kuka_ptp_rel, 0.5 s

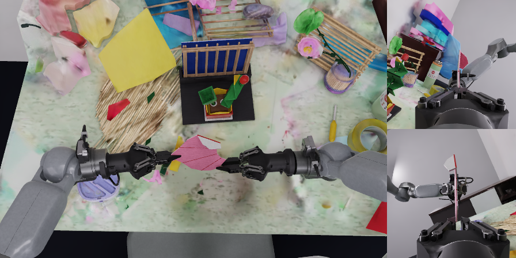R joints -5 34 -85 80 95 34 -66, 355 -56 180, 3 100 6, 92 -1 -40, 12. L joints 40 -40 15 -86 -61 3 65, 379 48 240, 1 -100 2, -91 0 41, 2. Camera 124 37 1326, 28 -3 -96, -11 -99 0

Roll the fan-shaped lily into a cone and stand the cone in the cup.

R: PTP_REL {A1 -3.17, A2 0.01, A3 5.02, A4 0.45, A5 -3.07, A6 -1.74, A7 1.48}
R: GRIP(0.0)
L: GRIP(0.0)
